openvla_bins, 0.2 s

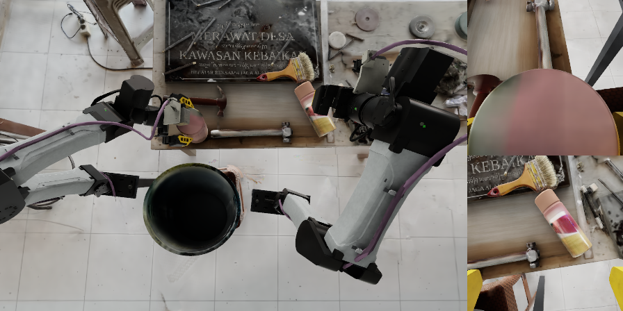R 256 -129 522, 1 -37 93, 99 12 4, 94. L -138 -101 690, 80 9 60, -1 99 -12, 94. Camera 817, 4 -11 -99

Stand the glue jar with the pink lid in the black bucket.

128 128 128 128 128 128 255 128 129 128 128 128 128 244
